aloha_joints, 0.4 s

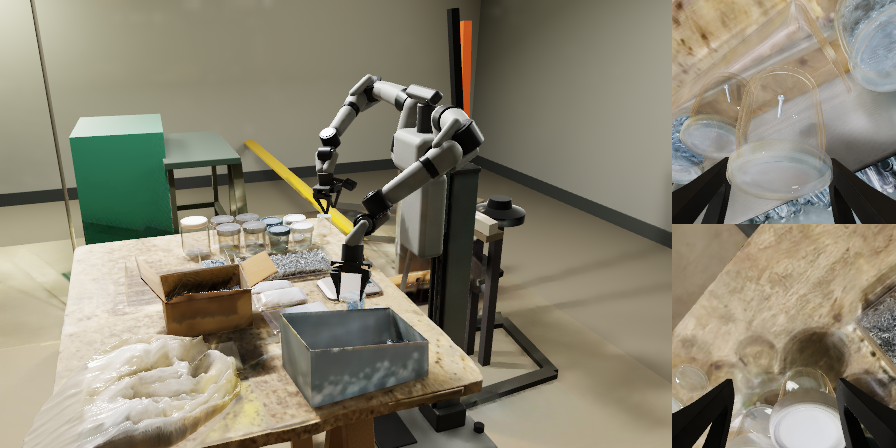R joints -99 78 -109 -125 -8 -9 -62, 245 -203 156, -11 3 -99, 71 71 -5, 60. L joints -85 68 -99 -90 -22 -4 -51, 406 406 126, 17 28 -95, -86 50 -1, 54. Camera 917 1698 831, -32 -88 -34, -94 34 0
[-1.475, 1.186, -1.723, -1.574, -0.381, -0.078, -0.888, 0.60, -1.724, 1.360, -1.898, -2.174, -0.132, -0.161, -1.089, 0.66]

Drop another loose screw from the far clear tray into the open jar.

[-1.422, 1.154, -1.729, -1.552, -0.404, -0.034, -0.850, 0.50, -1.724, 1.360, -1.898, -2.174, -0.132, -0.161, -1.089, 0.67]
